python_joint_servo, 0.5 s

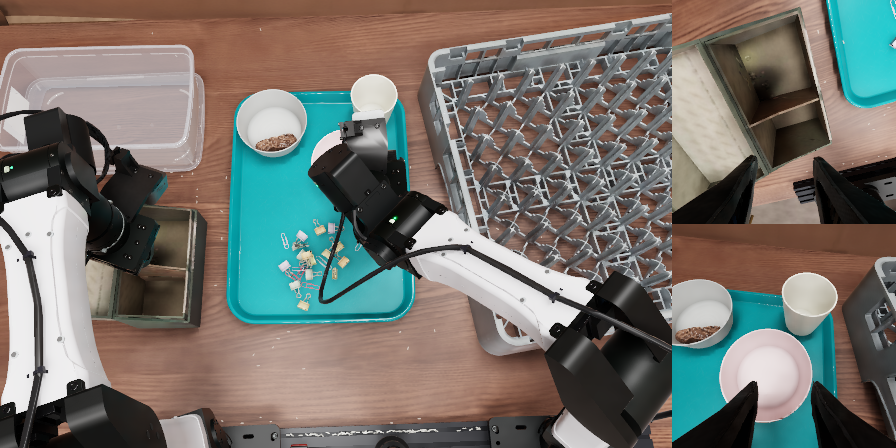R joints 44 106 72 -19 31 28, 402 16 145, 75 2 -66, 8 -100 6, 39. L joints 16 90 80 -80 0 37, 261 331 189, -1 0 -100, -35 -94 0, 41. Camera 61 61 906, 30 0 -95, -3 -100 -1
right.servo_j([0.768, 1.857, 1.263, -0.332, 0.540, 0.495])
right.gripper.move(0.039)
left.servo_j([0.281, 1.569, 1.392, -1.394, -0.004, 0.642])
left.gripper.move(0.041)

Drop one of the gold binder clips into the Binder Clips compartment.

right.servo_j([0.633, 1.484, 0.905, -0.132, 0.294, 0.209])
right.gripper.move(0.040)
left.servo_j([0.088, 1.517, 1.268, -1.333, -0.001, 0.403])
left.gripper.move(0.040)
